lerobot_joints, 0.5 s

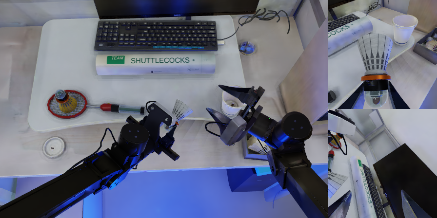R joints 5 69 33 43 -48 -53, 339 -137 272, 60 80 4, 43 -36 83, 68. L joints -45 85 50 10 -4 1, 323 -20 161, 64 -61 -46, -69 -72 0, 32. Camera 14 5 909, 43 -2 -90, -5 -100 -1
{"right_j1.pos": 5.2, "right_j2.pos": 68.9, "right_j3.pos": 32.6, "right_j4.pos": 43.0, "right_j5.pos": -47.8, "right_j6.pos": -52.9, "right_grip.pos": 77, "left_j1.pos": -45.1, "left_j2.pos": 85.5, "left_j3.pos": 49.7, "left_j4.pos": 10.1, "left_j5.pos": -3.7, "left_j6.pos": 1.4, "left_grip.pos": 36}

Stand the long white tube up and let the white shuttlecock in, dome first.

{"right_j1.pos": 5.9, "right_j2.pos": 71.0, "right_j3.pos": 43.8, "right_j4.pos": 12.2, "right_j5.pos": -51.2, "right_j6.pos": -13.9, "right_grip.pos": 85, "left_j1.pos": -44.9, "left_j2.pos": 85.5, "left_j3.pos": 49.9, "left_j4.pos": 12.5, "left_j5.pos": -4.0, "left_j6.pos": 1.3, "left_grip.pos": 0}
